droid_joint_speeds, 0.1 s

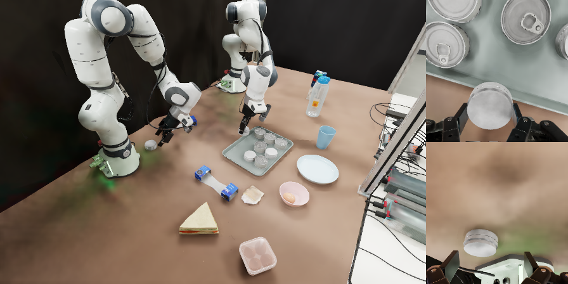R joints 34 2 35 -159 10 123 3, 30 -327 55, -38 -52 -77, 83 -56 -3, 88. L joints -61 32 8 -105 -17 131 -54, 351 6 69, -18 -4 -98, 21 -98 1, 63. Camera 807 -897 801, -46 62 -64, 81 59 0

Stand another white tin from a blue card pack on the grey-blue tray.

[0.07, 0.04, 0.08, 0.02, 0.00, -0.01, 0.06, 0.00, 0.04, 0.10, 0.01, 0.16, 0.04, -0.07, 0.08, 0.73]
